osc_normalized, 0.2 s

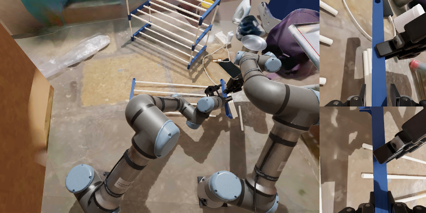R 572 -434 105, -34 67 -66, 1 71 71, 20. L 508 -423 101, 51 -61 -61, -1 -71 71, 38. Camera -118 -30 1004, 53 2 -85, 5 -100 1

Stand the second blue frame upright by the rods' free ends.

[0.000, 0.000, 0.000, 0.000, 0.000, 0.000, 0.99, -0.001, 0.002, 0.005, 0.000, 0.000, 0.000, 1.00]
